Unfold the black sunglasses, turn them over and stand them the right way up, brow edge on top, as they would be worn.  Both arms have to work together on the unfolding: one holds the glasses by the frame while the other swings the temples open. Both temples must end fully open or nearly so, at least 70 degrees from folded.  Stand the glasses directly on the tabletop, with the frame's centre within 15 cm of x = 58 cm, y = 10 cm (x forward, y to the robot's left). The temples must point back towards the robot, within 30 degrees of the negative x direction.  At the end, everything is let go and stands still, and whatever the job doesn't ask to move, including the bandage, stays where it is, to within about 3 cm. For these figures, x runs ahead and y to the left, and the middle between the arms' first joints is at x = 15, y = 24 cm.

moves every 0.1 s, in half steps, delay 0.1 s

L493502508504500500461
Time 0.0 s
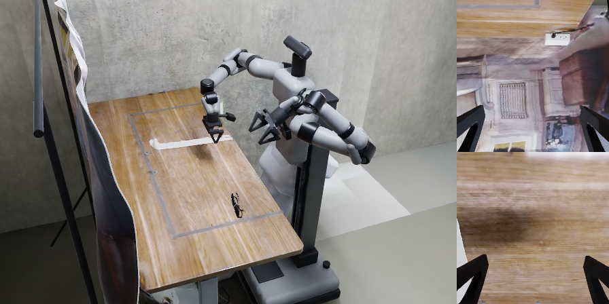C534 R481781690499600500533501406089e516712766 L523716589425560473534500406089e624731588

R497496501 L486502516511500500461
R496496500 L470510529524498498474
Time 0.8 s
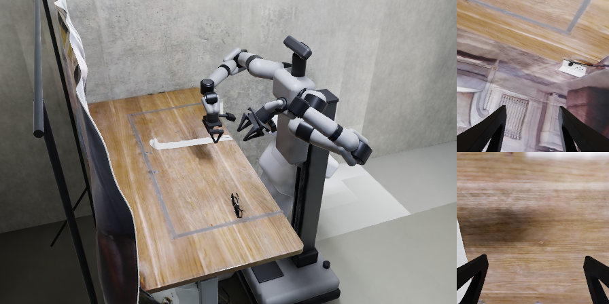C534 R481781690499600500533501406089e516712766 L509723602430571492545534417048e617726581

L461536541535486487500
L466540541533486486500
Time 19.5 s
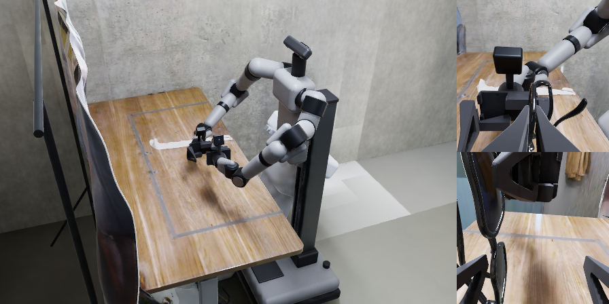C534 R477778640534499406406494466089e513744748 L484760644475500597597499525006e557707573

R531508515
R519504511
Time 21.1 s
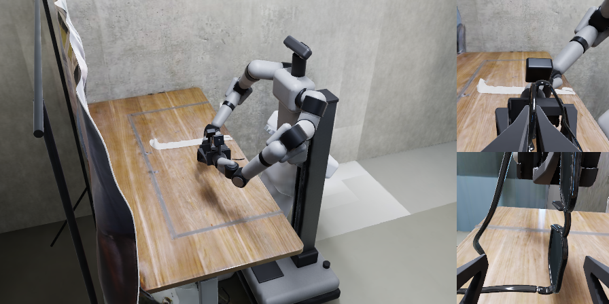C534 R487782644534500406406494466089e517742753 L484761644475500597597499525006e557707573

R487468500
R492470504
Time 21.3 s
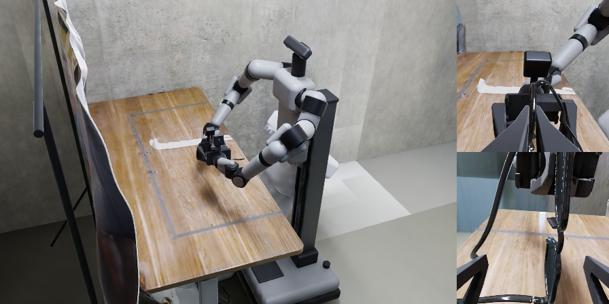C534 R486778644535499406406494465089e516741754 L484761644475500597597499525006e557707573

R496470505
R500470504
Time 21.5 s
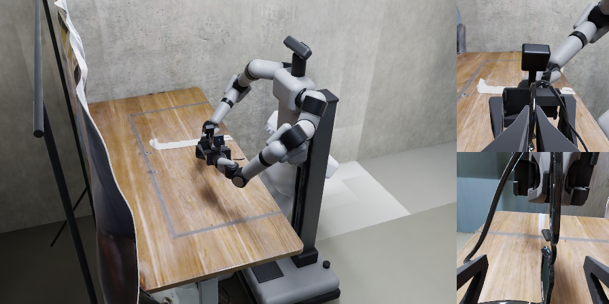C534 R486775644535499406406493465089e516739755 L484761644475500597597499525006e557707573

R503470503
R503474503
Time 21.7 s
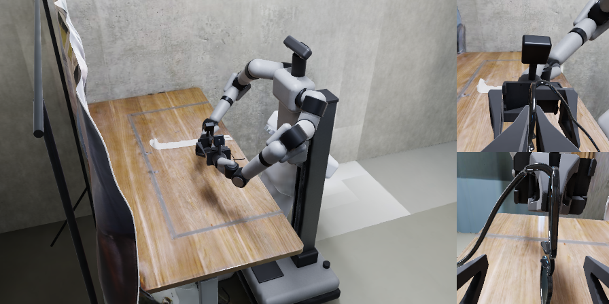C534 R486772644535499406406494465089e516737756 L484761644475500597597499525006e557707573

R502474505
R504474508
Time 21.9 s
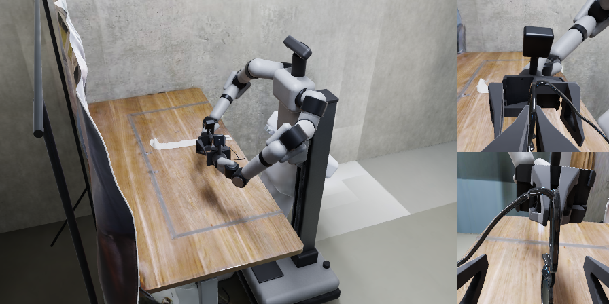C534 R486770645535499406406494465089e515735757 L484761644475500597597499525006e557707573

R506470507
R506472507
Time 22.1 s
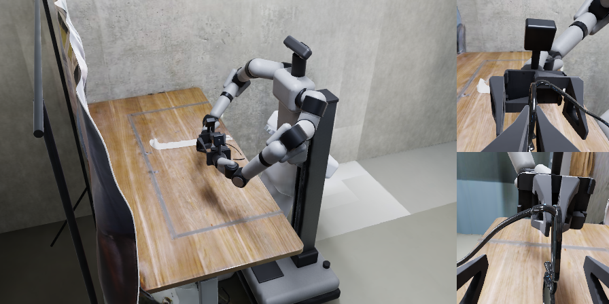C534 R487767645535499406406494465089e515732758 L484761644475500597597499525006e557707573

R504480506
R504480506
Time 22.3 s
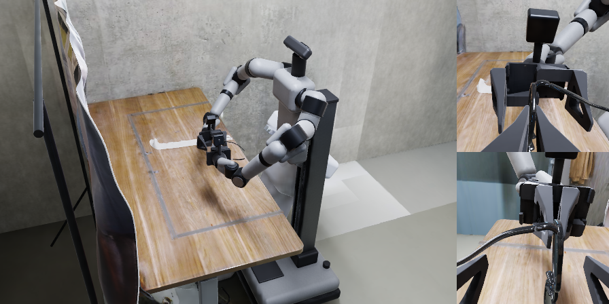C534 R488765645535499406406493465089e515731759 L484761644475500597597499525006e557707573

R506476507
R505482504
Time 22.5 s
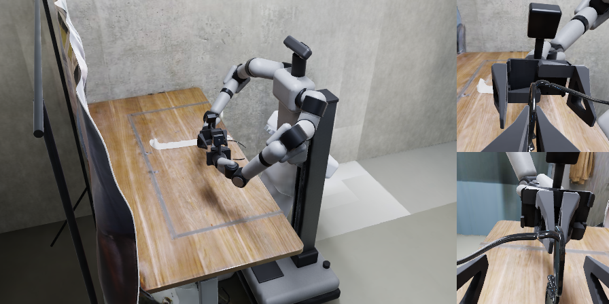C534 R488763646535499406406494465089e515729760 L484761644475500597597499525006e557707573

R499490504
R499494504
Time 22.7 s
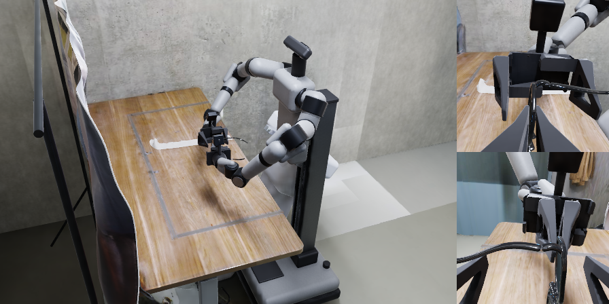C534 R489761646535500406406493465089e515727760 L484761644475500597597499525006e557707573

R497498501
R496504500
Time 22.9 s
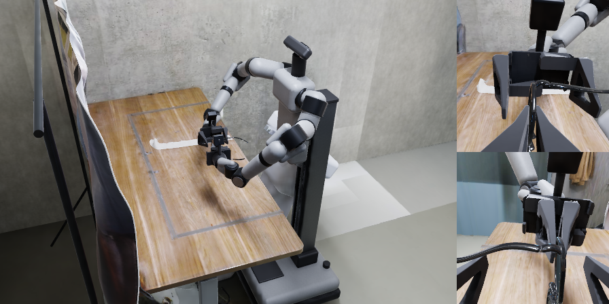C534 R489761646535500406406493465089e515727760 L484761644475500597597499525006e557707573

R494516500502498501460
R492526499502496501460
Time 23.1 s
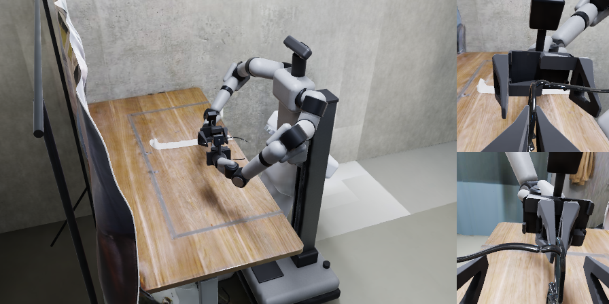C534 R488762646534500406406494466075e515728760 L484761644475500597597499525006e557707573

R490528498502496501460
R492528497500496500480
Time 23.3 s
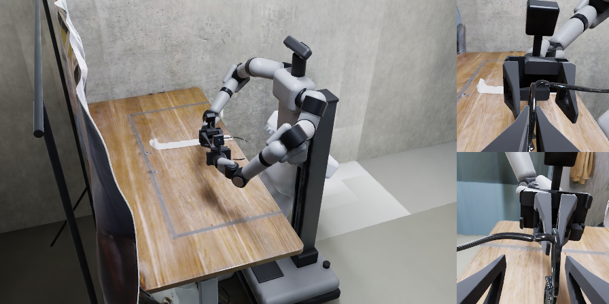C534 R487765645535500406407495465039e515730759 L484761644475500597597499525006e557707573

R490526498
R494528500501496503500
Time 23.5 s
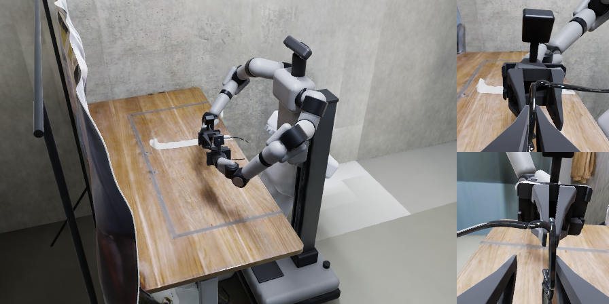C534 R486768645536500407407496464034e515732757 L484761644475500597597499525006e557707573

R494522500500496504500
R493510502
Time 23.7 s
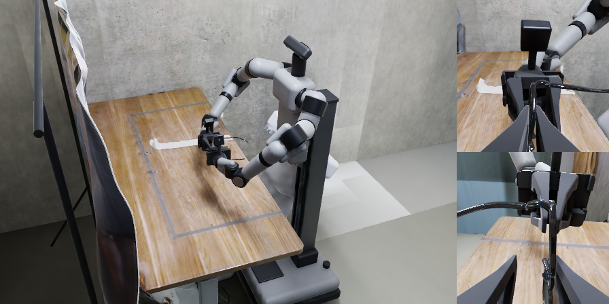C534 R486770645537500407407495463034e515734756 L484761644475500597597499525006e557707573

R494510500501496503500
R493514502
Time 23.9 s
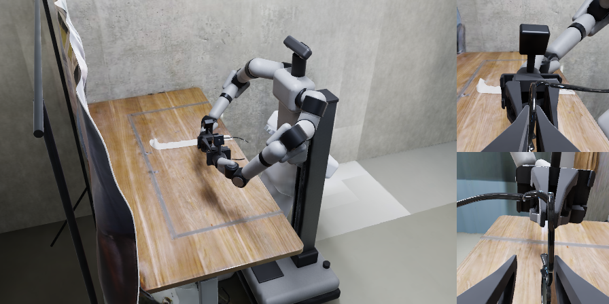C534 R486771645538500407408495462034e515735756 L484761644475500597597499525006e557707573

R491514501e503520492
R493514502e505520493
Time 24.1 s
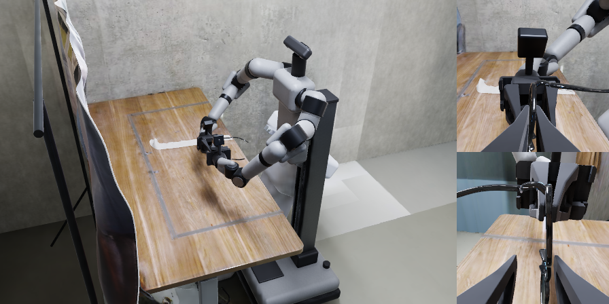C534 R485772645538500408408495462034e515737755 L484761644475500597597499525006e557707573

R496514500499496502500
R498516499
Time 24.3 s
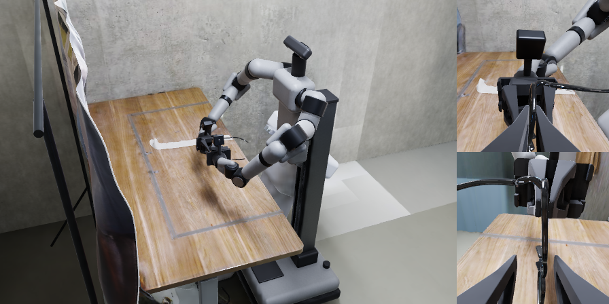C534 R485774645539500408408495461034e515738754 L484761644475500597597499525006e557707573

R494512500
R494508500
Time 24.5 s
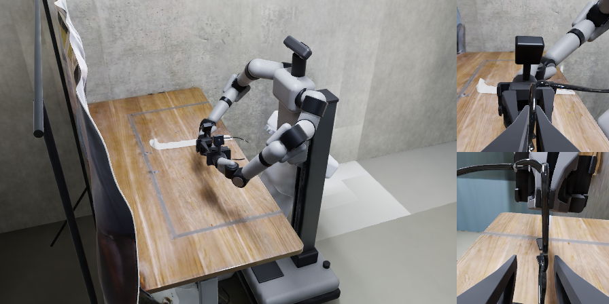C534 R485775644539500408408495461034e515740754 L484761644475500597597499525006e557707573

R493510502
R495508502501498503500
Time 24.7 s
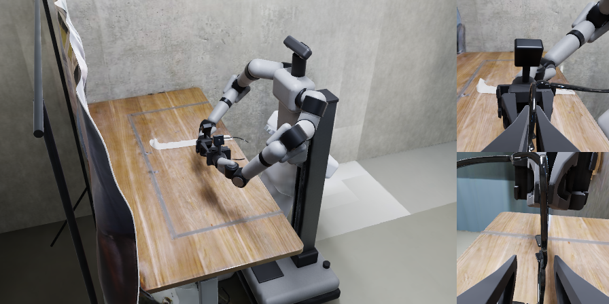C534 R484776644539500408408495461034e515740753 L484761644475500597597499525006e557707573

R495508502
R495508502
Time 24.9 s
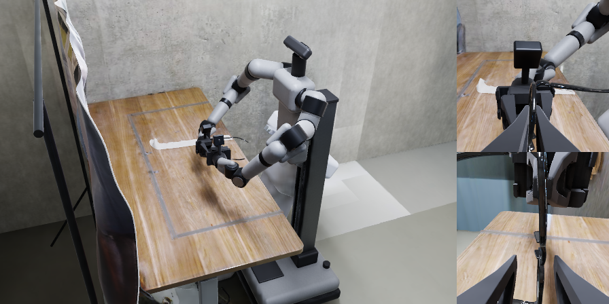C534 R484777644540500408408495460034e515741753 L484761644475500597597499525006e557707573

R495508502501498503500
R495510502
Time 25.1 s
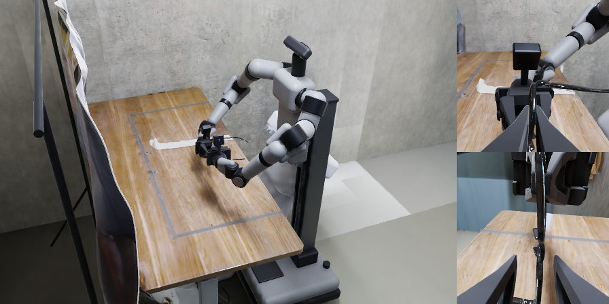C534 R484777644540500408409496460034e515741752 L484761644475500597597499525006e557707573

R493510502
R493510502500496504500
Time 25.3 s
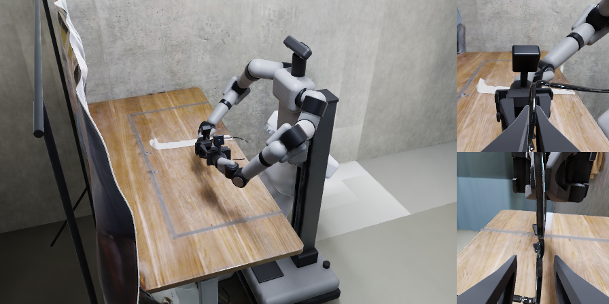C534 R484778644540500409409496460034e515742751 L484761644475500597597499525006e557707573

R495508502
R495504502501498503466
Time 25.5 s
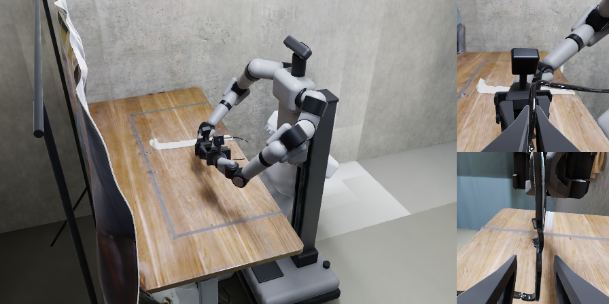C534 R483779644542500409409495458034e515743751 L484761644475500597597499525006e557707573

R497500503501500503466
R497500503501500503480
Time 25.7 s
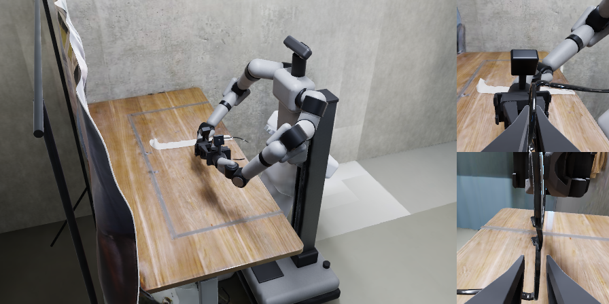C534 R483779644542500409409495458007e515743751 L484761644475500597597499525006e557707573

R497500503501500503494
R497500503501498503494
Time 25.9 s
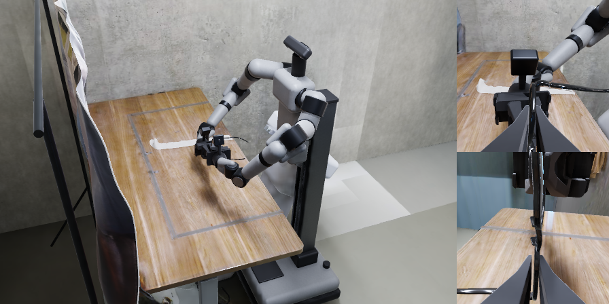C534 R483779644542500409409495458007e515743751 L484761644475500597597499525006e557707573

R495500502501500503494
hold
hold
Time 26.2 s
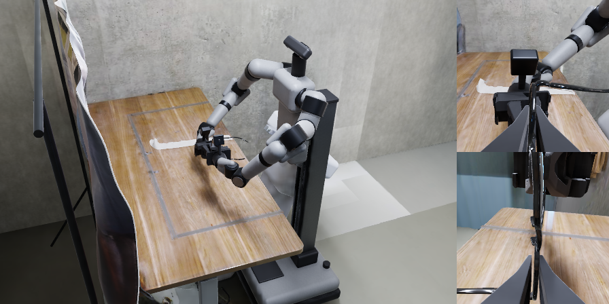C534 R483779644542501409409495458006e515743751 L484761645475500597597499525006e557707573

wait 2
L500500500500500500525
L500500500498500499524
